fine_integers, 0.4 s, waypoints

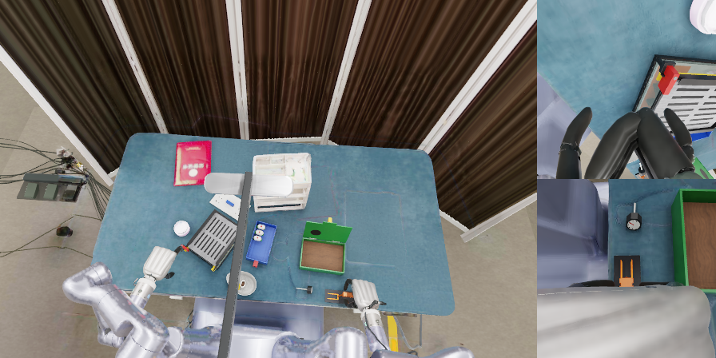R 201 -311 74, 1 57 -82, 100 -3 -1, 28, tips -13 97 113, -32 117 142, -31 74 86, -43 74 67, -58 71 57. L 263 304 100, 11 -46 -88, 93 -25 25, 77, tips 26 81 134, 44 143 145, 34 77 77, 47 83 63, 62 81 51. Camera 10 -39 1320, 45 3 -89, 8 -100 1
20144,-31056,7356,-18985,-18463,-5883,2828,-1343,9682,11309,-3172,11723,14170,-3114,7401,8596,-4259,7426,6700,-5841,7119,5725,26269,30404,10048,21612,15642,-2557,7695,2619,8087,13372,4393,14299,14549,3372,7687,7699,4669,8339,6265,6163,8101,5147

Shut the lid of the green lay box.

20120,-31040,8436,-18972,-18549,-5819,3404,-1323,9708,11249,-3166,11648,14146,-3114,7401,8596,-4259,7427,6700,-5839,7120,5721,26259,30391,10033,21611,15631,-2551,7942,2595,8175,13305,4397,14265,14550,3371,7687,7699,4668,8339,6263,6162,8101,5147
